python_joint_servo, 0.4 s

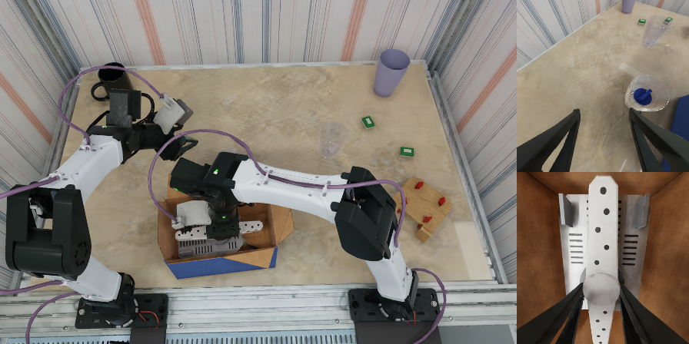R joints 67 117 100 -67 -4 -30, 157 83 107, -3 13 -99, 99 11 -1, 42. L joints -7 89 59 -19 34 32, 385 168 155, 48 -60 -64, -78 -63 0, 60. Camera -169 -2 936, 50 0 -87, -2 -100 -1
right.servo_j([1.170, 2.047, 1.747, -1.165, -0.076, -0.522])
right.gripper.move(0.042)
left.servo_j([-0.118, 1.558, 1.027, -0.336, 0.589, 0.561])
left.gripper.move(0.060)

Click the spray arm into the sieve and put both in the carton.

right.servo_j([1.169, 2.029, 1.603, -0.991, -0.080, -0.523])
right.gripper.move(0.025)
